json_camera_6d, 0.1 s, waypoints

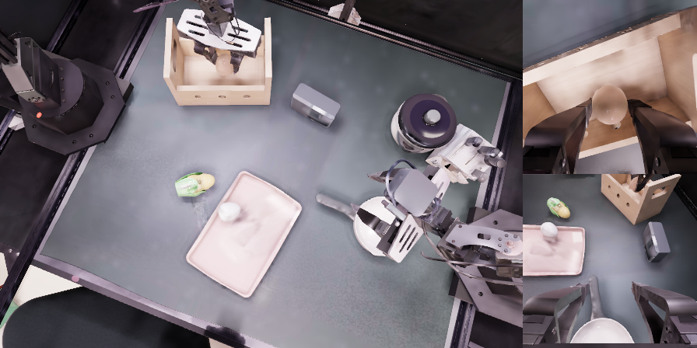R 176 31 575, -57 -31 76, 56 -82 8, 54. L -76 -231 702, 2 21 98, 94 32 -9, 38. Camera 708, 1 -22 -98
{"right": {"position": [0.176, 0.031, 0.575], "rotation": [-0.599, -0.471, -0.647, 0.559, -0.825, 0.083], "gripper": 0.054}, "left": {"position": [-0.076, -0.231, 0.702], "rotation": [0.328, -0.924, 0.195, 0.945, 0.317, -0.087], "gripper": 0.038}}

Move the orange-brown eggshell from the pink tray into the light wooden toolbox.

{"right": {"position": [0.176, 0.031, 0.575], "rotation": [-0.599, -0.472, -0.647, 0.560, -0.824, 0.083], "gripper": 0.054}, "left": {"position": [-0.084, -0.225, 0.729], "rotation": [0.326, -0.920, 0.215, 0.945, 0.321, -0.061], "gripper": 0.032}}
